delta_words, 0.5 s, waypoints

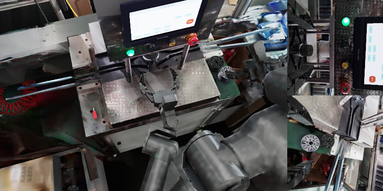R 437 963 538, -32 79 52, 86 1 51, 105. L 50 818 449, -21 -3 98, 98 0 21, 105. Camera 1423, 0 93 38, 100 0 0

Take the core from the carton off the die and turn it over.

R right 0 tipaway 0 L left 8 down 110 away 132 tipnear 2 cw 1
